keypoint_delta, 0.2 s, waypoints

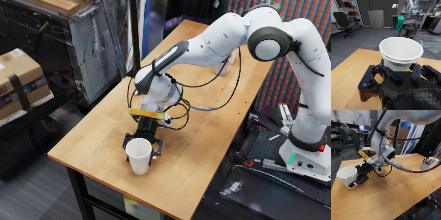R -97 943 724, -21 40 -89, -97 1 24, 75. Camera 989, 0 69 73, 100 0 0

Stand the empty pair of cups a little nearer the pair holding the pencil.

R507463497502508501494507505
